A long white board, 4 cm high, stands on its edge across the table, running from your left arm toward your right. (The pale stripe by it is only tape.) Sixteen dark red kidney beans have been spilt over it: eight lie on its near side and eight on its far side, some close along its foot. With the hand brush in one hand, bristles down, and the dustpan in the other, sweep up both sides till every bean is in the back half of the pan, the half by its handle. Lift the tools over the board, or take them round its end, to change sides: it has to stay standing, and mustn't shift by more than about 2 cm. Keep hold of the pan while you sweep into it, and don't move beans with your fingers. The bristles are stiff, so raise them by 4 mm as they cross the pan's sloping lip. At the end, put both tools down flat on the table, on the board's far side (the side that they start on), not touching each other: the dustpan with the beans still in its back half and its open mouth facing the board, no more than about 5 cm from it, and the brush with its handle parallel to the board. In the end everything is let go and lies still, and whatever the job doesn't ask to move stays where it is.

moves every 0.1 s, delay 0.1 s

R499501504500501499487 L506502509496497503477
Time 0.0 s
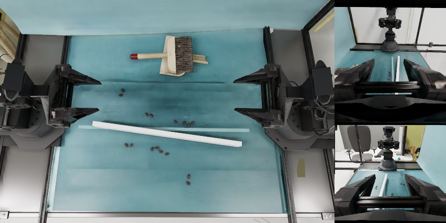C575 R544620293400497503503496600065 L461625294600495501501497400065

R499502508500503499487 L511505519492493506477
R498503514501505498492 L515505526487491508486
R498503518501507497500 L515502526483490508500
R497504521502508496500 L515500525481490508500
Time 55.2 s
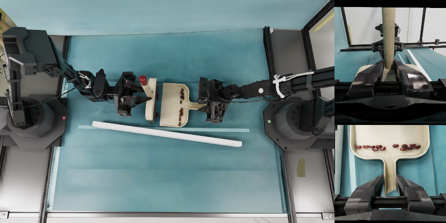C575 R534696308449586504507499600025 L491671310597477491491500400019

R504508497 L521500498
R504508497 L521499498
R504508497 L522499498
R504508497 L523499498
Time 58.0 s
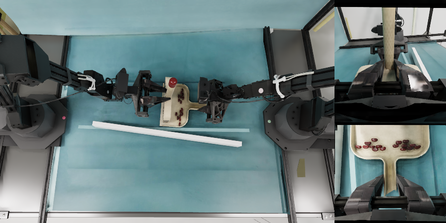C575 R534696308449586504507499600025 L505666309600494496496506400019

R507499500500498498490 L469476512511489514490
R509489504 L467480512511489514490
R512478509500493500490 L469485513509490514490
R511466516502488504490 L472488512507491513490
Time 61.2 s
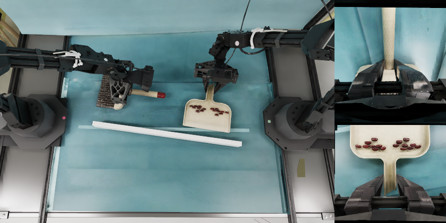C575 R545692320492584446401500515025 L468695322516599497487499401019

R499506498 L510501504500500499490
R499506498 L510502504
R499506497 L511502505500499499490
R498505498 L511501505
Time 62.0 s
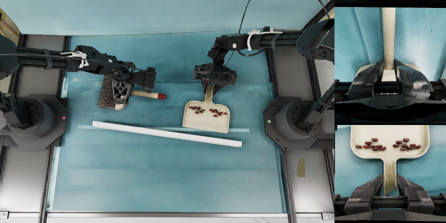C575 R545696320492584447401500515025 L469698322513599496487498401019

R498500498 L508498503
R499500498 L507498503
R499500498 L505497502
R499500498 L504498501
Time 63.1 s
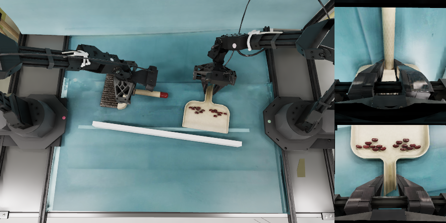C575 R545696320492584447401500514027 L471698323515599496487498401021

R497495500500499500528 L503498499500500500525
R498495502500500500509 L502499499500500500507
R498488504 L502492499
R497481505 L503485498
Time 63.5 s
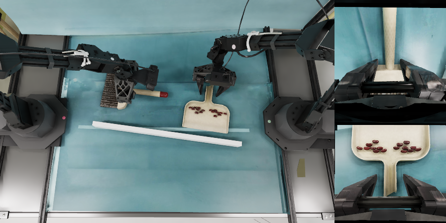C575 R545696319493584446401500513058 L472697323515599496487498401049

R497465507 L504469498
R496452508502500502500 L506456498
R497443509502500503500 L507447497
R498440510502500503500 L507444497
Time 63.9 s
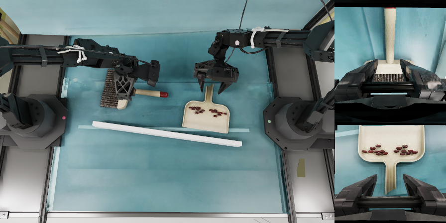C575 R545687319495583445401502513058 L473687323514599496488498401049

R498457509502501502500 L506462497
R498474508502501502500 L503480497
R498487507502501502500 L501493498
R498490506502501502500 L501495498
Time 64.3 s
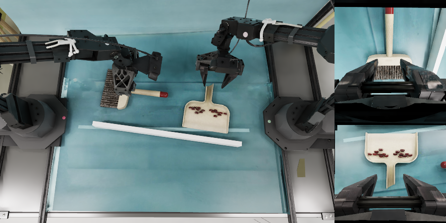C575 R545676320495583445401501512058 L474677323514599496488498401049

R498490506502501502500 L502496498
R498490506502501502500 L502496498
R498492505 L501497499
R499496503 L501497499
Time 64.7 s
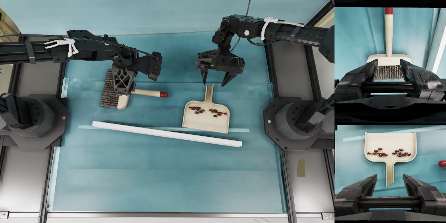C575 R544674321493584446401500512058 L474676323514599496488498401049

R499498501
hold
hold
hold
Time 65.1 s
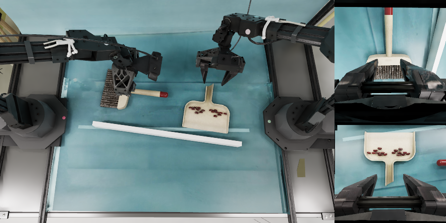C575 R544674322493584446401500513058 L474676322515599496487498401049

hold
hold
hold
hold
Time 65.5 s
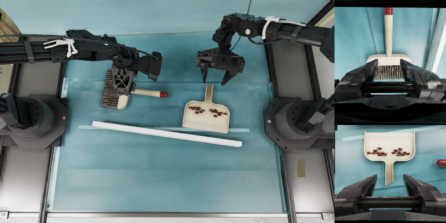C575 R544674322493584446401499513058 L474675322515599496487498401049

hold
hold
hold
hold
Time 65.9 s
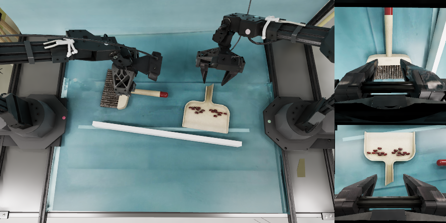C575 R544674322493584446401499513058 L474675322515599496487498401049

hold
hold
hold
hold
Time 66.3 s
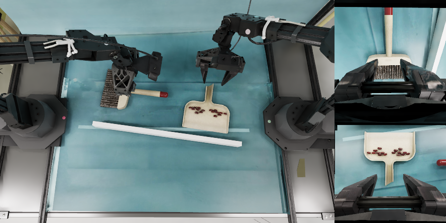C575 R544674322493584446401499513058 L474675322515599496487498401049

done
